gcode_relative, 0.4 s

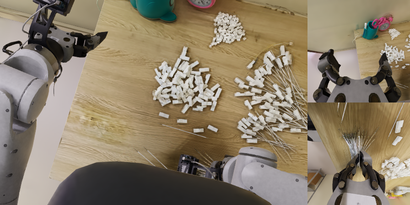R 231 -147 37, 0 11 -99, 100 3 0, 0. L 455 247 243, 80 -10 -59, -14 -99 -2, 121. Camera 188 11 1041, 17 4 -98, 25 -97 0

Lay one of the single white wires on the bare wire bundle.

T1 G91 G1 X-3.1 Y-5.4 Z-6.7 A-0.3 B0.0 C0.4 S0.0
